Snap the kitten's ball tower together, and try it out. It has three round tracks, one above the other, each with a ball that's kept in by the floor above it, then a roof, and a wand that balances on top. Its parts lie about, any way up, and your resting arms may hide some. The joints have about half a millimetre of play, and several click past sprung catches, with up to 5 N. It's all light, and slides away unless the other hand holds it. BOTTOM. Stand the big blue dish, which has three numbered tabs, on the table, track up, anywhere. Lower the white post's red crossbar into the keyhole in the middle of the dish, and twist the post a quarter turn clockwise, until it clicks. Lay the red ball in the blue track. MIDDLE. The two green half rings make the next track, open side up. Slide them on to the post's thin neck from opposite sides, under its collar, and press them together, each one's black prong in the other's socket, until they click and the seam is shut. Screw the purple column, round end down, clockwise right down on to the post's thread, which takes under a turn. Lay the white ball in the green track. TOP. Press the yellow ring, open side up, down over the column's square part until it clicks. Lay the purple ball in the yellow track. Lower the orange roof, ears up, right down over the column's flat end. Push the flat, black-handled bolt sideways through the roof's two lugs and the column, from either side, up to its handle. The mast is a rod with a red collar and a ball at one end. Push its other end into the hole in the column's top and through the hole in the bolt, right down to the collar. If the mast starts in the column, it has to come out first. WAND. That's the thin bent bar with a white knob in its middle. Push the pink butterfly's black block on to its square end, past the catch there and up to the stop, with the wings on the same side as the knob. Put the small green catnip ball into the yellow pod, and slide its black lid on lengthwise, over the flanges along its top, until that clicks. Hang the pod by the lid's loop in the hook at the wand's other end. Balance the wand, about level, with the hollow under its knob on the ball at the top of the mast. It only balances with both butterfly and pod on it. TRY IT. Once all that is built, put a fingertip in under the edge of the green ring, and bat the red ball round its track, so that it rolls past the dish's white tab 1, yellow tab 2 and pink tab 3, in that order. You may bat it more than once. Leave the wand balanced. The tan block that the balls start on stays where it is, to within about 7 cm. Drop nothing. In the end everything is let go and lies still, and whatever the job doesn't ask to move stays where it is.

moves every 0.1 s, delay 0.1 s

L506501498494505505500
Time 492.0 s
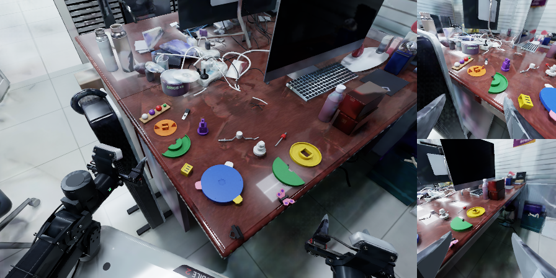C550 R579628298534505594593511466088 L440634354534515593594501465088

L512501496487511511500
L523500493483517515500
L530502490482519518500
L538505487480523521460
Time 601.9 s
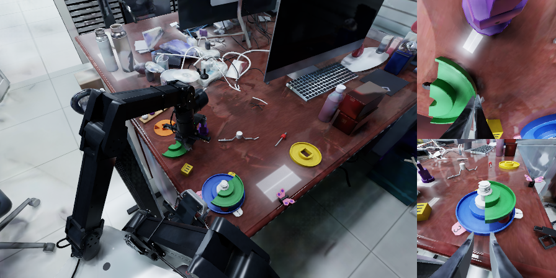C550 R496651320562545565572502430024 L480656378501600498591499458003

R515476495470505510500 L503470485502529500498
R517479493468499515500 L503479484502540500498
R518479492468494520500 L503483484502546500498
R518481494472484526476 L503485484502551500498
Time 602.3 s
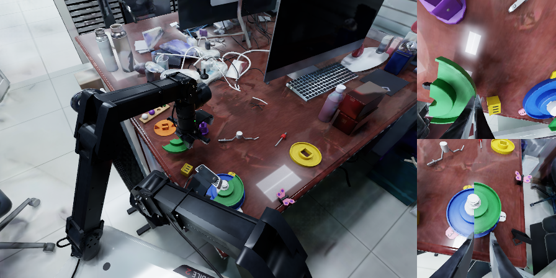C550 R504640319552575541571489430024 L482648373502600499566498425003

R518485495476478530476 L503488482502554501498
R517489497486469532489 L504490481502558500498
R516491499496463534500 L504491481503561500498
R513494503509457531500 L504492482503563500498
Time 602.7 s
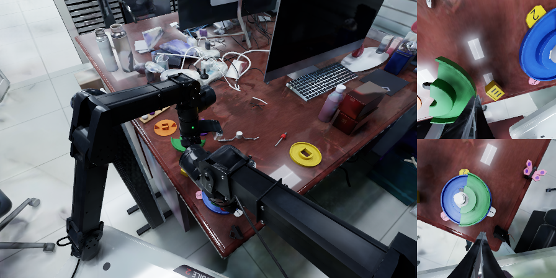C550 R516635316509595531590506456000 L484646365501600497502497400003

R511496506519455529500 L505493482503565500498
R509500508528454523500 L505495483503564499498
R508500510536456518500 L505495484503563499498
R505502511541460512500 L506497485503561499498
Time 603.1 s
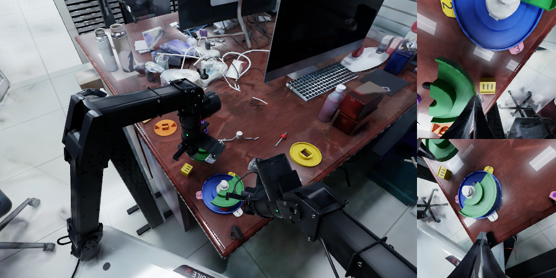C550 R525638316462580546592538510000 L486645357501600496430498428003

R504503512544463508500 L506498485503559499498
R502506512544468503500 L506499485503555499498
R500506511543472501500 L506499487503551499498
R498506512538477499500 L506500488503547499498
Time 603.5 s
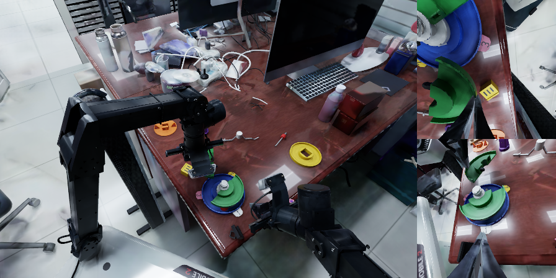C550 R528645318439553559578526557000 L489646351500600496401500489003

R496506511534481498500 L506502489503544499498
R492511513526487499500 L508507487503538499498
R489516514518491500500 L511511486503533499498
R491507510511494500500 L508506492503520499498
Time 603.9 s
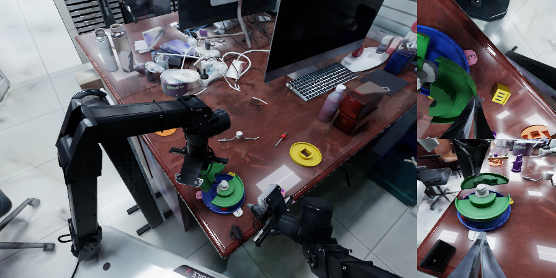C550 R527653321431539561568506573000 L492650345500600496407501537003

R494496505508496501500 L503500499502509499498
R496492502505497502500 L499498502502502500498
R496495501503497502500 L498498502
R496496500503497502500 L498498502
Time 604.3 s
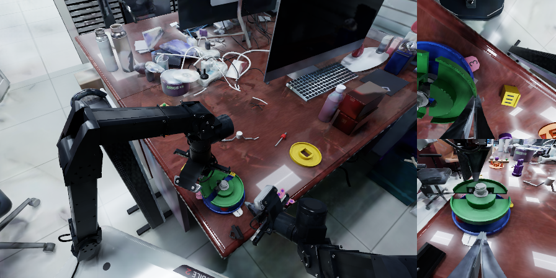C550 R527653323431537562567502574000 L493650344501600497410502544003

R496495500503497502500 L499498502
R496495500503497502500 L499498502
R496495499502497502500 L499498502
R496495499502497502500 L499498502
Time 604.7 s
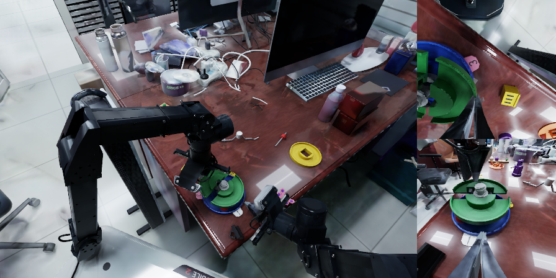C550 R527653323431536563567501574000 L493650344501600497410502544003

R496496499502497502500 L499498502
R496496499502497502500 L499498501
R496496499502497502500 L499498501
R496496499502497502500 L500498500
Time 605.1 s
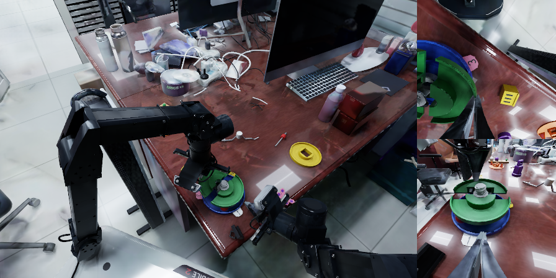C550 R527653323431536563567501574000 L493650345500600498410501544003

R496496499502497502500 L500498500
R497497499502498501500 L500498500
R498498500 L499498500
L500498500
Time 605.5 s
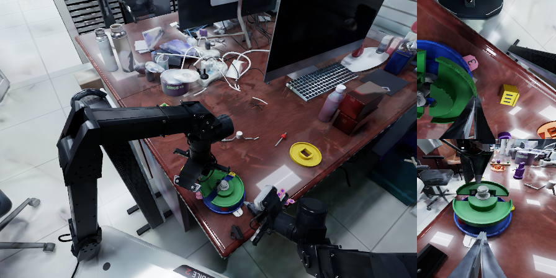C550 R526652323429534562566501575000 L493650345500600498410501544003

hold
hold
hold
R499499502 L501502499
R497499503 L503504498
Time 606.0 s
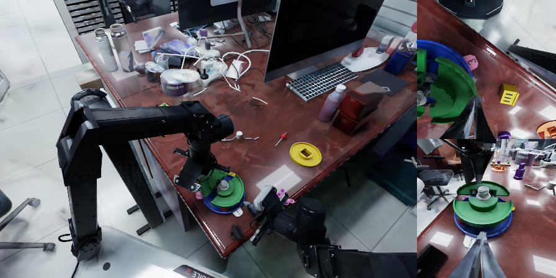C550 R525652323429534562566501575000 L493650345500600498410501544003

R497499504 L504506498501501500498
R496499505 L502505499
R496498506 L500504500
R498499505 L499503500
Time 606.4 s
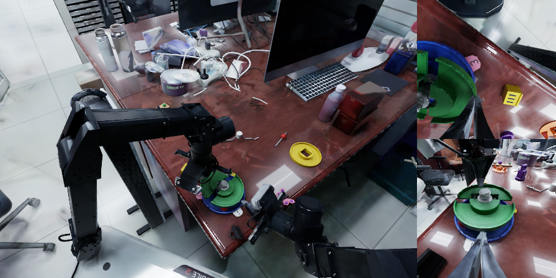C550 R523652324428534561565500576000 L494651344501600499411501545003

R500499504 L499503500
R501500502 L499502500
R501500502 L500502500
L500502500
L499502500
L499502500
R501500502 L500502500
L500502500
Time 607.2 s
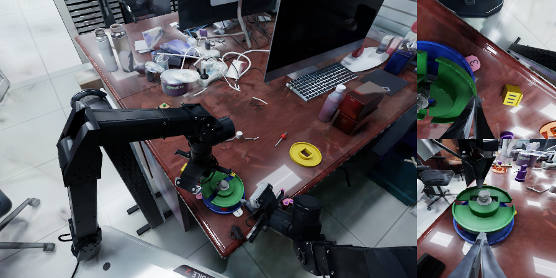C550 R523652325429534561565500576000 L494651344501600499411501545003

L499502500
L499502500
L500502500
L500502500
L500502500
L499502500
L499502500
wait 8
L503500498
L505499496
L504499496
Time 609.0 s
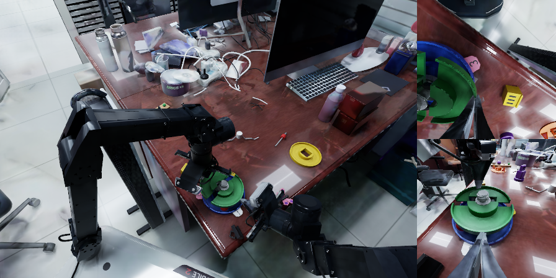C550 R523652325429534562566500576000 L494651344501600499411501545003

L505500496500499500498
L506500495
L505499496
L502499497
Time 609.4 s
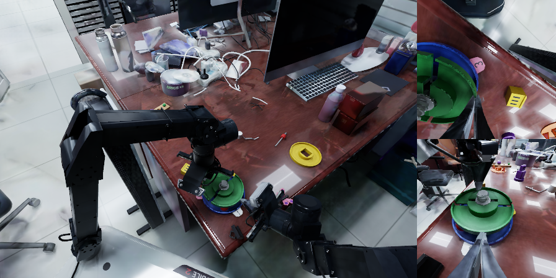C550 R523652325429534562566500576000 L496651343501600500410501544003

hold
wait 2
L502500498
R500500501 L504501496
R499500501 L506500495499500499498
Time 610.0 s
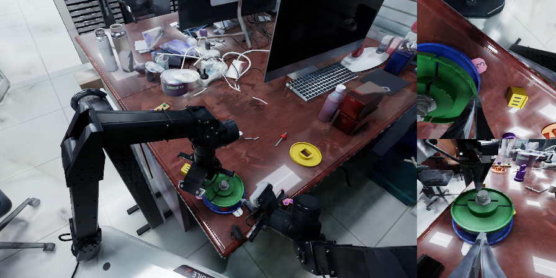C550 R523652325429534562566500576000 L496651342500600500410500544003

L507500493497500498498
L508501492497500497498
R499499501 L510501491496501496498
L513501489496501495498
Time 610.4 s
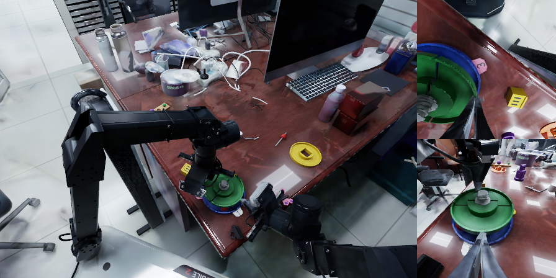C550 R523652325429534562566500575000 L496651342500600500410500543003

R499499501 L514501488495501495498
R499499501 L514500488495501495498
R498499501 L517500486495502494498
R498499500 L518500485494502493498
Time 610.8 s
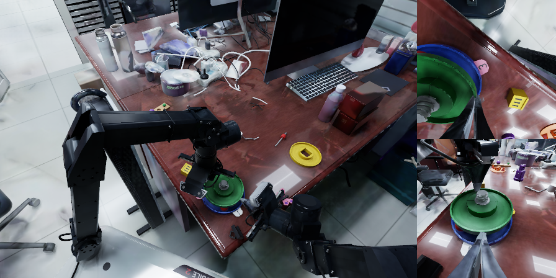C550 R524652325429534562566500575000 L496651342499600500409500542003

R498499500 L520500484494502492498
R498498501 L522500482493503491498
R497499500 L524500481492503491498
R497498500 L526500479492503490498
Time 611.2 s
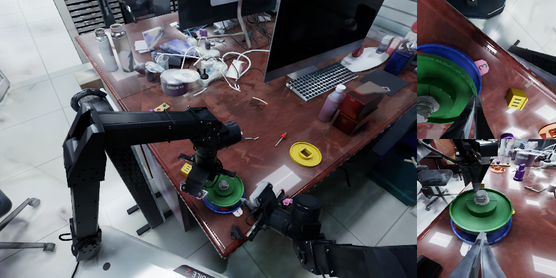C550 R524652325430534562566500575000 L496651341499600500409499541003

R497498501 L528500477491503489498
R497498500 L529500477491504488498
R496498500 L532500475490504487498
R496498500 L534500474489504486498
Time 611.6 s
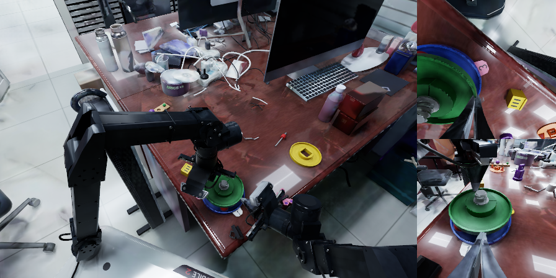C550 R524652326430534562567500575000 L496651341498600500408498540003

R496498500 L535500473489504486498
R500500500500500500500 L500500500500500500498
hold
L502500498
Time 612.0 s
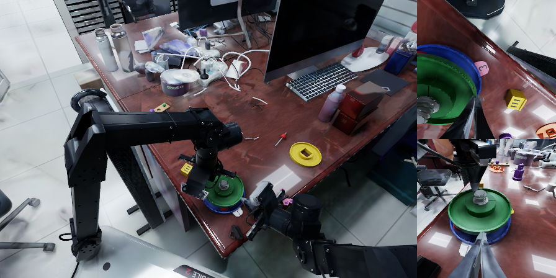C550 R524652326430535563567500574000 L496651341498600500408498539003

L503500498
L502500499
L501499499
L501499499499501499514
L501499499499501499514
L501499499499501499510
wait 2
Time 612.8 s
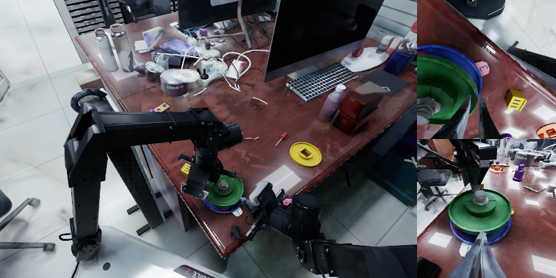C550 R524652326430534563567500575000 L496651341498600500408498540015

hold
hold
R506498495 L500493500
R511495490 L500487500
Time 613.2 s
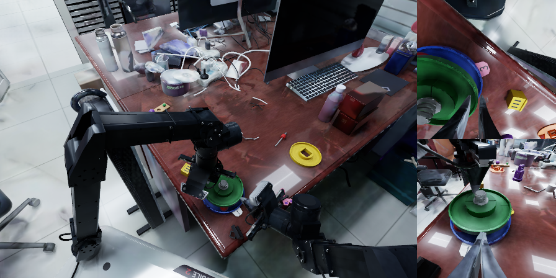C550 R524651325430534563567500575000 L497651341499600499408499540015

R513495486 L499478500
R513496486 L498472499
R508499490 L511470492500506500540
R503502495 L524471486499513500540
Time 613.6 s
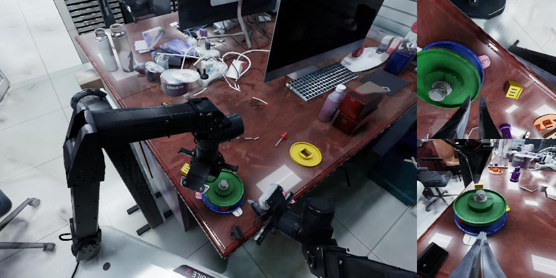C550 R529648322430533563567500574000 L499641341500600500409500542028

R500503497 L533497481499520500540
R500503498 L534521481498523501528
R500503498 L522521489499515501516
R500502498 L511508497500507499506
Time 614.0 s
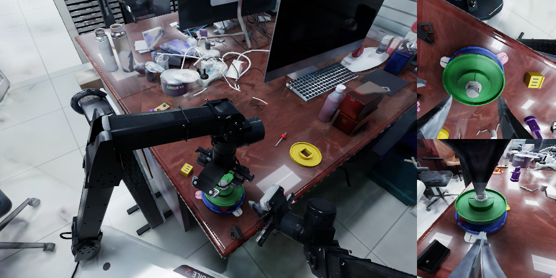C550 R529649321430534563567500574000 L511644335500600498422501562074

R500502498
R500502498
R500502498
R500502498
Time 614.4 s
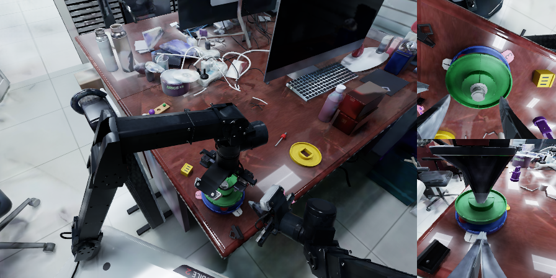C550 R529649321430534563567501574000 L511643335500600498423501563075

R501502499
hold
hold
hold
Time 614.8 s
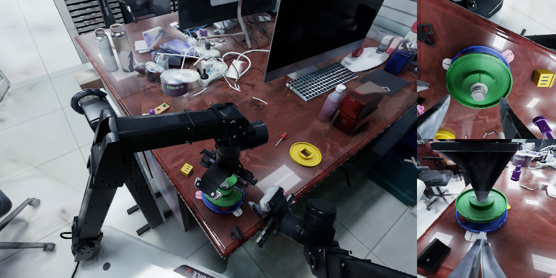C550 R529649321430534563567501574000 L511643335501600498423501563075

hold
L499506500
L499512500501499500500
L499515500
L500512501
L499509501500499500500
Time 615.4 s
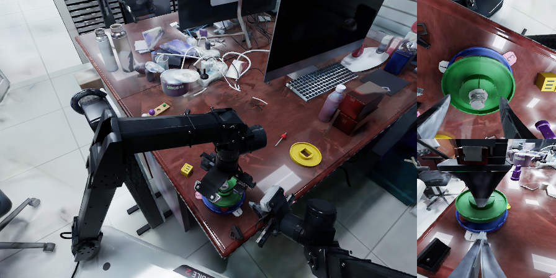C550 R529649321430534563567501574000 L511648335501600499423502563075

L499509501
L499509501500498501500
L499509501
L498509501
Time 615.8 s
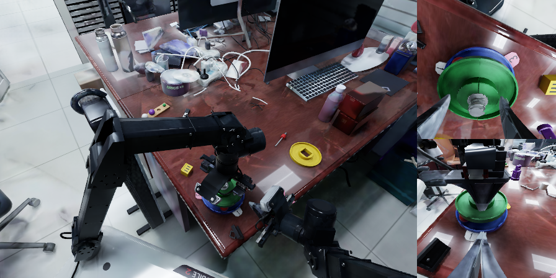C550 R529649321430534563567501574000 L511650335501600499422502563075

L498507501
L498505501
L498504501
L498504501
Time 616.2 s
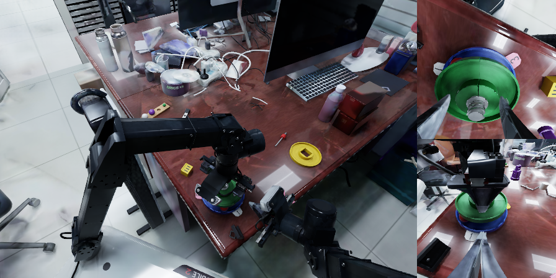C550 R529649321430534563567501574000 L511651335501600499422502562075

L498503501
L498504500
L498504500
L498504500
L498503501
L498503500
L498503501
L498503501
L498503500
L498503500
L498503500
L498503500
L499502500
L499502501
L499502501
L499502501
L499502501
L499502500
L499502500
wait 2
L499501501501499500460
L499501501500500500460
L500501499500500500460
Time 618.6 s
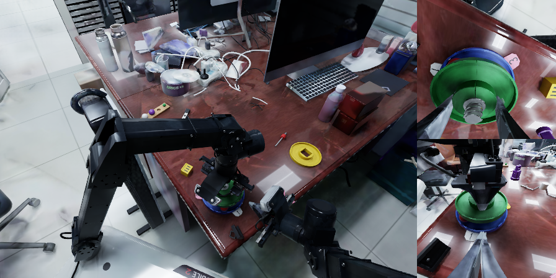C550 R529649321430534563567501574000 L510651335500600500421501562061

L500501499500500500460
L500501499500500500460
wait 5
L501498499
L501496499
L501496499500500500514
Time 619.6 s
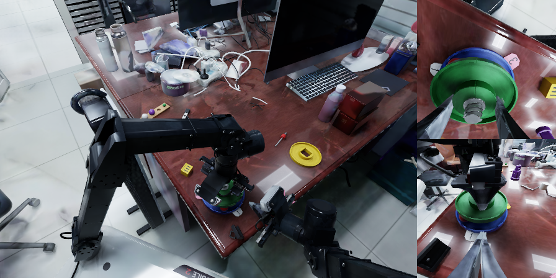C550 R529649321430534563567501574000 L510651335500600500421500562061

L501497500500500499512
L501497500500500499510
L500497500
L500497500
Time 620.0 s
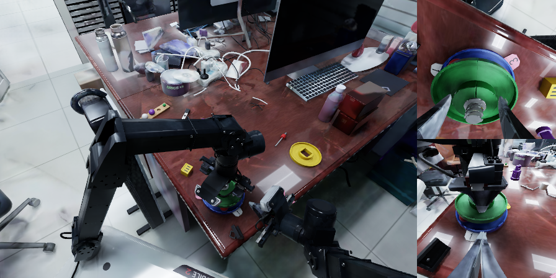C550 R529649321430534563567501574000 L510652335500600500421500562072

L500497500
L501490501
L501484501
L500474500
L498469499
L495464506
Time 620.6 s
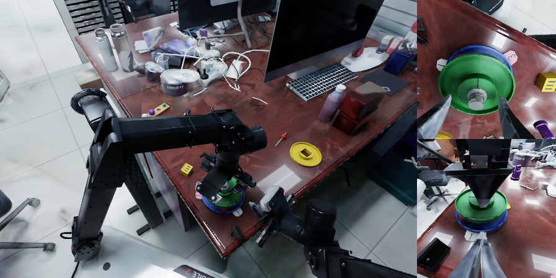C550 R529649321430534563567501574000 L511645336501600500421501562072

L492462513
L488469529501496500473
L484479541502492500473
L481489554504487499484
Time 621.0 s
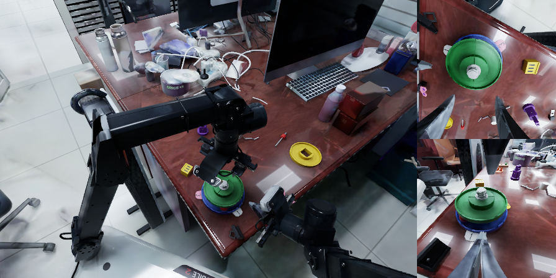C550 R529649321430534563567501574000 L509633345503600502418502557048

L480494561506484498500
L480501567508481497500
L481504570509480497500
L483508569509479497500
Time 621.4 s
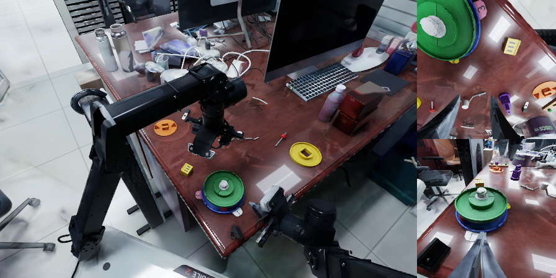C550 R529649321430534563567501574000 L501633369504599511407500536046

L484511566509480497500
L487515558509482497500
L488517553508483497500
L492521543506488498500
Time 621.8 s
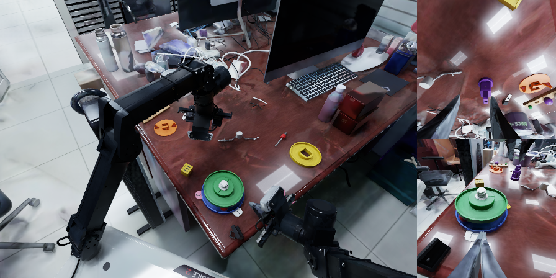C550 R529649321430534563567501574000 L495640391503598521401500513046

L495525535505492499500
L498515520504496499500
L500503509503498499500
L500496504
